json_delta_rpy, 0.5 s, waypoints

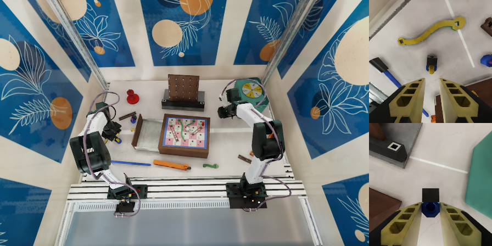R 426 -231 87, 44 11 -89, 26 -97 1, 28. L 292 401 76, 6 8 -99, 85 -53 0, 24. Camera -146 7 973, 50 0 -87, -2 -100 -1

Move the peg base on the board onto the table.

{"right": {"position": {"x": 11.6, "y": -14.6, "z": -52.0}, "rotation": {"roll": 0.3, "pitch": -1.4, "yaw": -0.8}, "grip": 0.00}, "left": {"position": {"x": 0.0, "y": 0.2, "z": -0.1}, "grip": 0.26}}
